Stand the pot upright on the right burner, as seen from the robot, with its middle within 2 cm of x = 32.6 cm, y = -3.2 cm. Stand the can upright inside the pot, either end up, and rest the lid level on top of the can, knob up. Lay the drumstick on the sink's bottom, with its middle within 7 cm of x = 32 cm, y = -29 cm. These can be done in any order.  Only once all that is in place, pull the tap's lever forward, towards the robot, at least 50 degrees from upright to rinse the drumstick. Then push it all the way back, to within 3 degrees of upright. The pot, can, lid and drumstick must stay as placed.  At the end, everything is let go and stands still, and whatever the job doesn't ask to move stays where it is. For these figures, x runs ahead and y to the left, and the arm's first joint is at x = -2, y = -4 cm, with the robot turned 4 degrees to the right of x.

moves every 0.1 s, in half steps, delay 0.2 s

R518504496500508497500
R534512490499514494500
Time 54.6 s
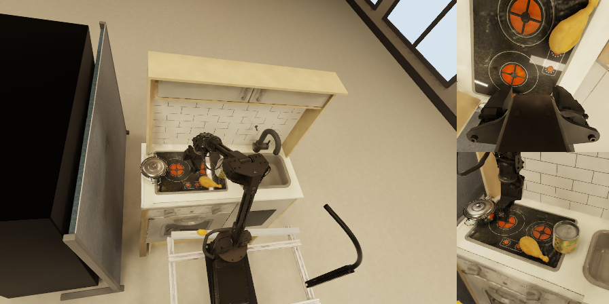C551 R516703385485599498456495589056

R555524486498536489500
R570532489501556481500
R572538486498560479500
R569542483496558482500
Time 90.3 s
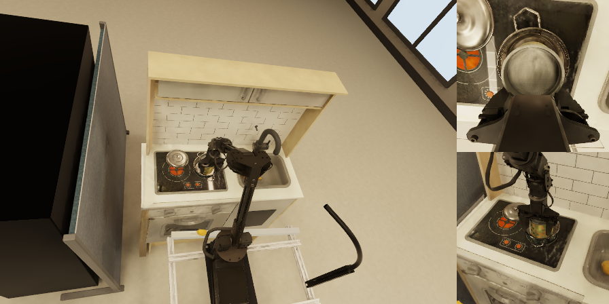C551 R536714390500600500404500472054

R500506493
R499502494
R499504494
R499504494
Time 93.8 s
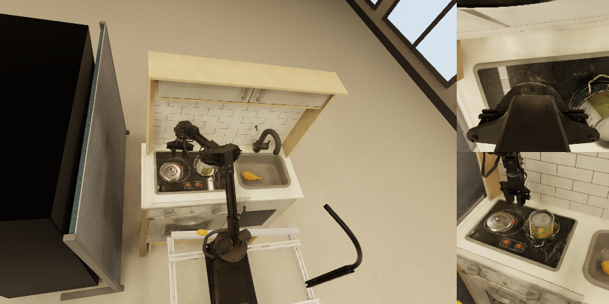C551 R506717406499600500400499491031

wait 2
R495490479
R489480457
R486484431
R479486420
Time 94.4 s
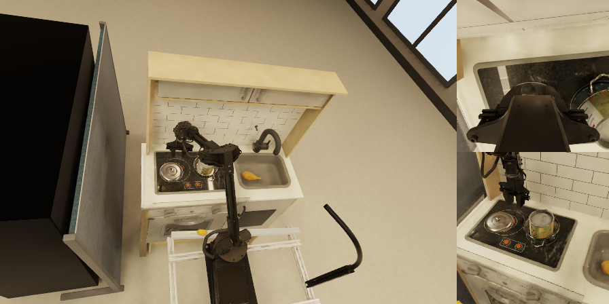C551 R505717403500600499400500491031

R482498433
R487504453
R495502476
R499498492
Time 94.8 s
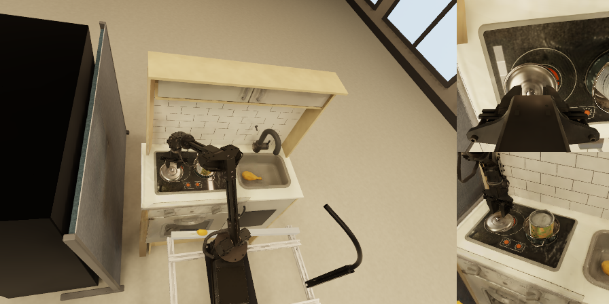C551 R502717391500600500400500491031

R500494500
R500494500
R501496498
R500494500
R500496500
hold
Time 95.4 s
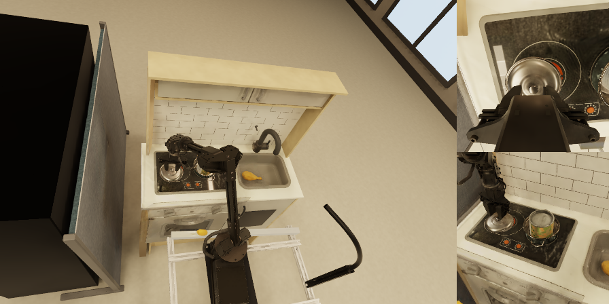C551 R501717389500600500400500491031

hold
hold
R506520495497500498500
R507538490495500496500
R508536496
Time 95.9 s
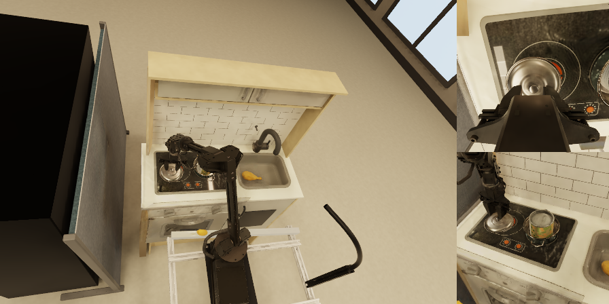C551 R501717389500600500400500491031

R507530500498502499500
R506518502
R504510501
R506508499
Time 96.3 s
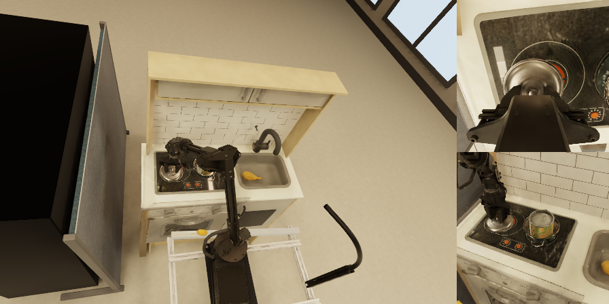C551 R501721389500600501400500491031

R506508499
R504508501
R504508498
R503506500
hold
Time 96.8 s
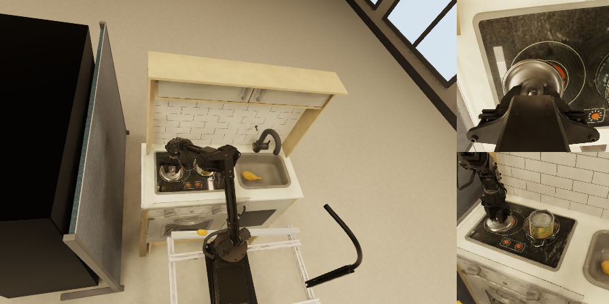C551 R502722389500600500400500491031

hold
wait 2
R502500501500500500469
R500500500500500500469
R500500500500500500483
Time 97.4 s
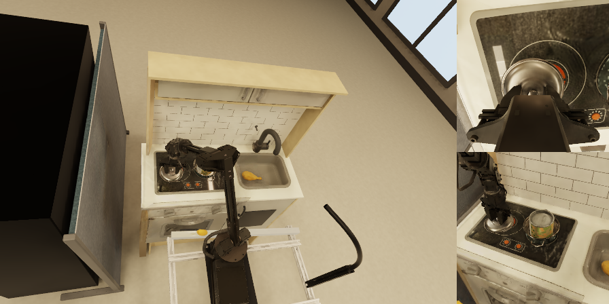C551 R502722389500600500400500491024

R500500500500500500486
R500500500500500500486
R500500500500500500486
R494476508505500504490
R491452516508500506490
R508430513506500505490
R523412512
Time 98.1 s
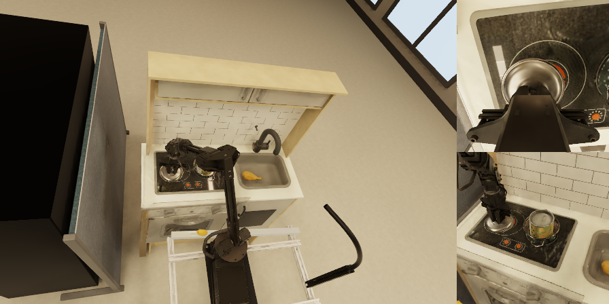C551 R501721389500600500400500491014

R559412518503500502490
R587420523500502500490
R610438528497506498490
R620452528497504498490
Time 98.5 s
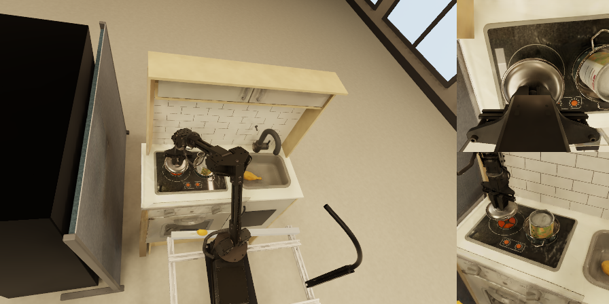C551 R507707391499600502401499489014

R611482524496504499490
R595502522497506500490
R559532511497506500490
R530550502497504500490
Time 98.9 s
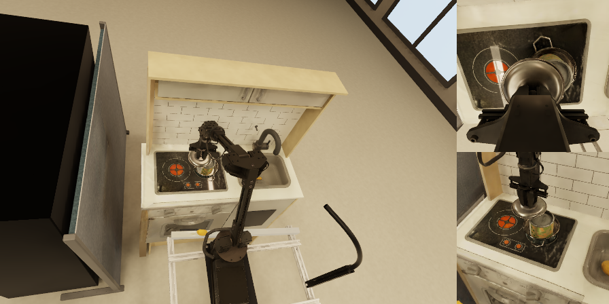C551 R528701396500600500401500489014

R510542500
R502524501500500500490
R500508503
hold
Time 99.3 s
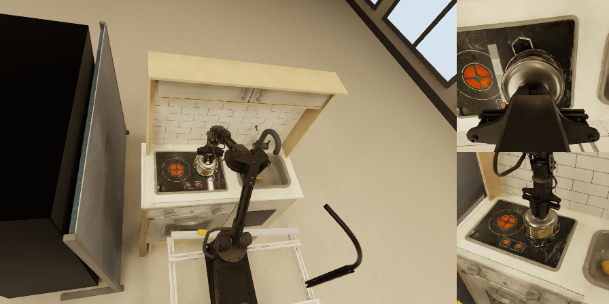C551 R533707397500600499400500491014

hold
hold
R501502498499500502516
R501502498499500502516
R500500500502500501514
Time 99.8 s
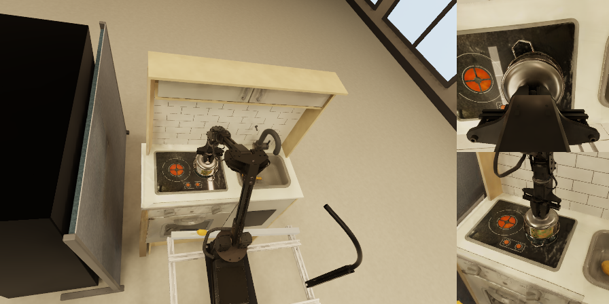C551 R533708398500600500400500491015

hold
hold
hold
hold
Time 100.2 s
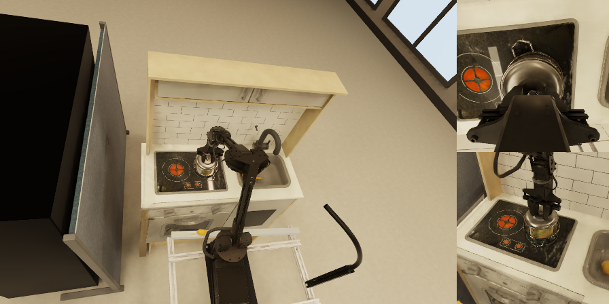C551 R533708398500600500400500490029

R501476506503502502500
R501450513506504505500
R530452502500514507493
R557460492495522511492
R597496489490540520495
R620524488488552526500
R637540488492564531500
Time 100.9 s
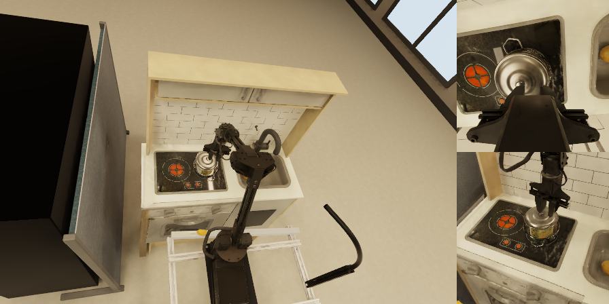C551 R540702397494600498400494500023

R637542491494570535500
R637546491500574537500
R638544497506576536500
R638542497510578534500
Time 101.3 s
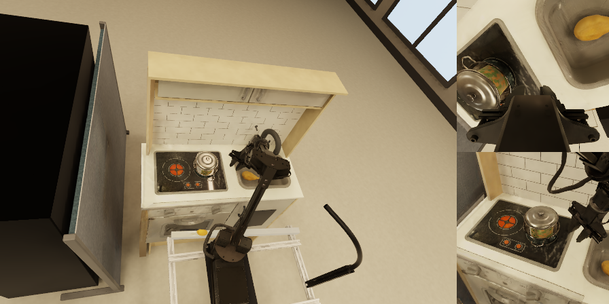C551 R563708395469595501412471539022

R637540498511576535500
R637536508514570532500
R636534517516566526500
R619520540515554521500
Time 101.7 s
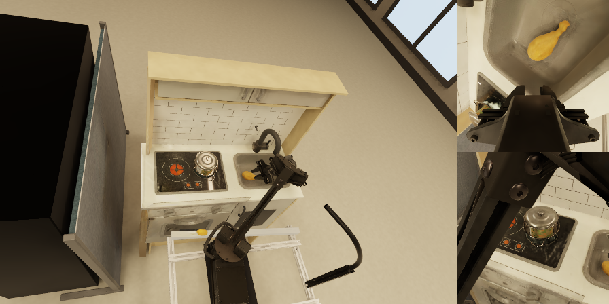C551 R587716396454584528451450571022

R603506560513546517500
R565484591510526507500
R532472610503508502500
R500454619503496500500
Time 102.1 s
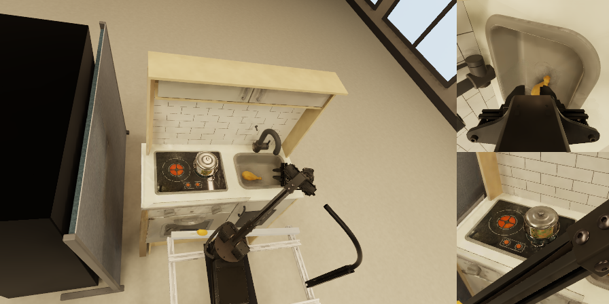C551 R612718407460574554489438577022

R476446621503488500500
R451446591504490498500
R435450559506492495500
R437470533502496497500
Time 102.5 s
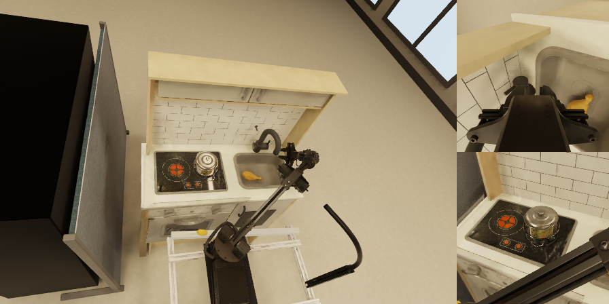C551 R613709426459572555489436576022

R448480521503500500500
R467488511
R483492507
R493488507
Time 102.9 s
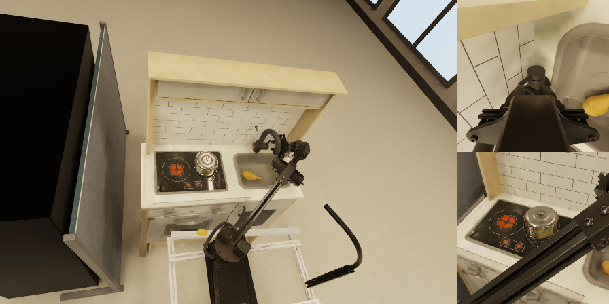C551 R602708431458573553487437576022

R495488506
R495486506
R495486506
R494490505
R495496504
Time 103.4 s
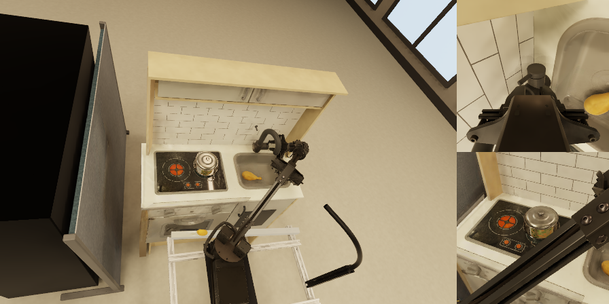C551 R602707431458573554487436576022

R495496504
hold
hold
hold
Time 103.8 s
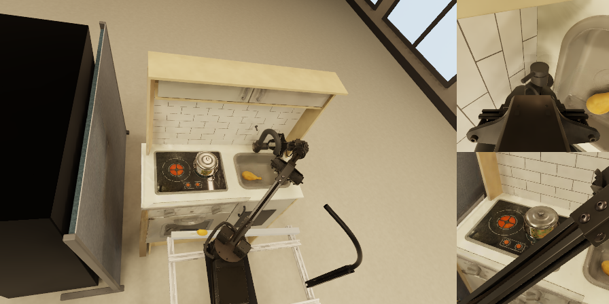C551 R602706431458573554487436575022

hold
R499510509497500500500
R491522519494498501500
R488518526
R485524524494494501500
R492526514497496500500
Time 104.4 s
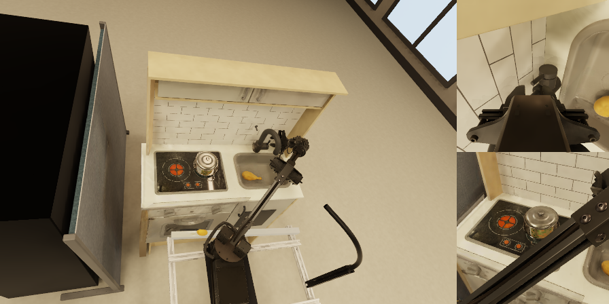C551 R602705435459572556488435575022

R500528507500498497500
R507526490500500497500
R510516483502500497500
R510524470500500497500
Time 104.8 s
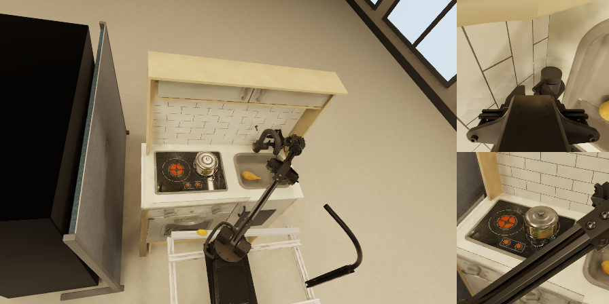C551 R600708438457572554488436576022

R509526464497500498500
R508532461
R513534462
R515538466
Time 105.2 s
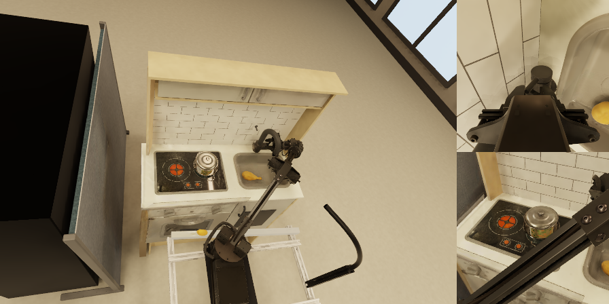C551 R599711434458572555485435574022

R514538471
R514526481
R512520484
R512518487
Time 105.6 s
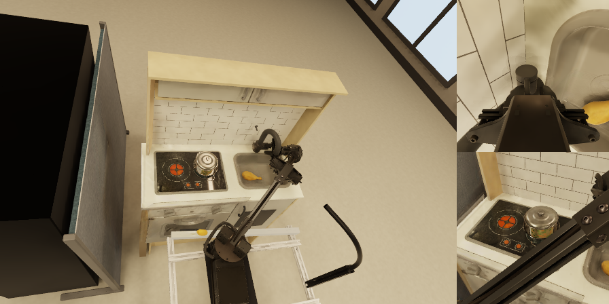C551 R599715430457572554484435574022

R512516487
R512516487
R512516487
R510514490
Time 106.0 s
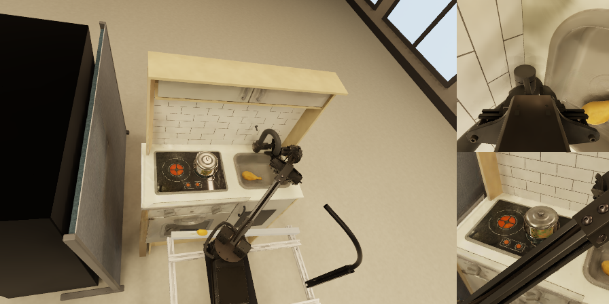C551 R599715430457572554485435574022

R511510491
R509508494
R507508493
R506506495
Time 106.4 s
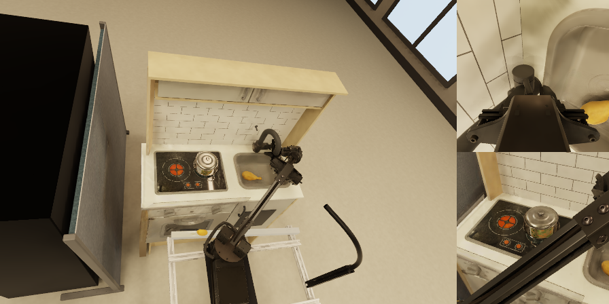C551 R599715430457572554485435575022

R505504496
R504502498
hold
hold
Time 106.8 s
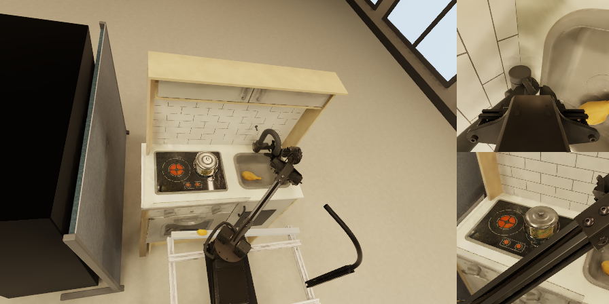C551 R599716429457573554485436575022

hold
hold
hold
R498498503
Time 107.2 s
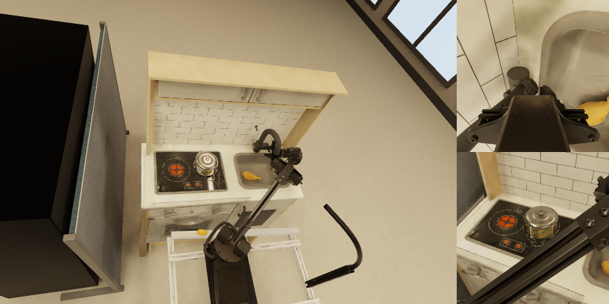C551 R600717429457573554486436575022

R484494508
R476486520
R476478527
R477464535503496500500
